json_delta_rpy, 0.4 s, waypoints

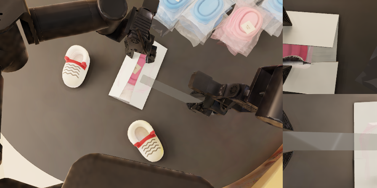R 339 -122 69, 3 35 -94, 99 -10 0, 30. L 449 105 32, 0 0 -100, -1 -100 0, 61. Camera 164 12 824, 18 6 -98, 30 -95 0

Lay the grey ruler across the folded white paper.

{"right": {"position": {"x": 6.2, "y": 66.7, "z": -4.0}, "rotation": {"roll": 2.7, "pitch": -0.4, "yaw": 0.3}, "grip": 0.23}, "left": {"position": {"x": 0.2, "y": -0.1, "z": 0.2}, "rotation": {"roll": -0.1, "pitch": 0.0, "yaw": 0.0}, "grip": 0.60}}
